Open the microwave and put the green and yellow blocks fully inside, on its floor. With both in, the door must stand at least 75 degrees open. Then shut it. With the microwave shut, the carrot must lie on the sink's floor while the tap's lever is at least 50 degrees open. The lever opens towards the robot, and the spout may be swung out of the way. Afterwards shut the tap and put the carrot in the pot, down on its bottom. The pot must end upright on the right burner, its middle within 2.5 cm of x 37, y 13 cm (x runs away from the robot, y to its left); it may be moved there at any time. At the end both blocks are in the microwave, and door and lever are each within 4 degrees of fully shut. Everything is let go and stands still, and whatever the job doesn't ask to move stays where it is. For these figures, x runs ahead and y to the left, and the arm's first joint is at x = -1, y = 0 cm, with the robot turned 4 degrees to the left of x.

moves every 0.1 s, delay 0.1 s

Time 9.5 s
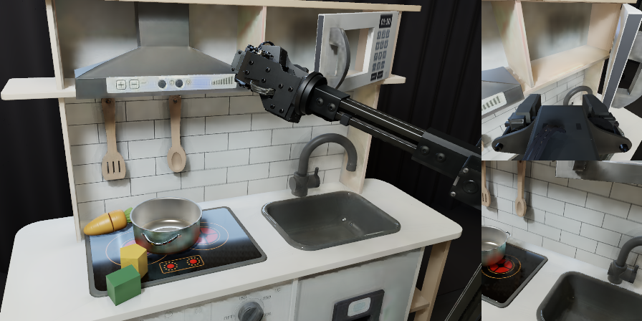C522 R523529406534522592406501535050

R533500488500507500500
R547502477500510500500
R557498468502511501500
R565499471502513501500
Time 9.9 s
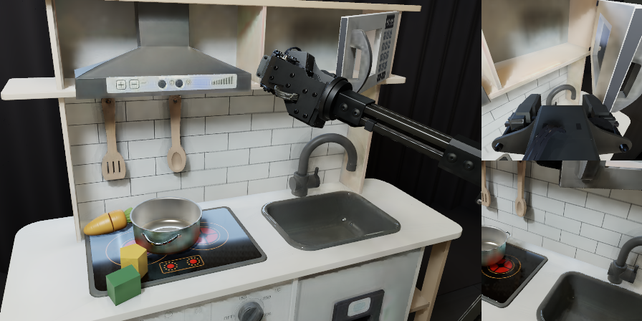C522 R534530402541523589409502541050

R568499476502514502500
R572499484501516501500
R572499490501516500500
R569500499501515500500
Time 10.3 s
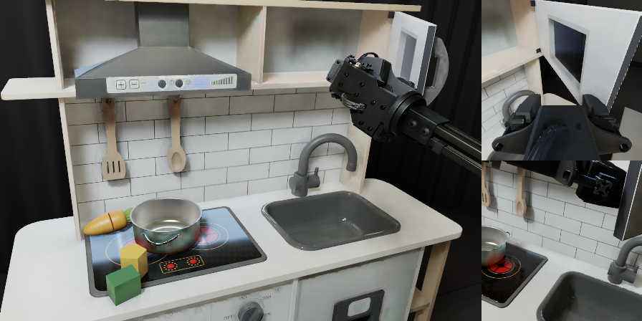C522 R560530394557522579419501558050

R567501504500515500500
R553502505499513500500
R539501504499510500500
R519501504499504499500
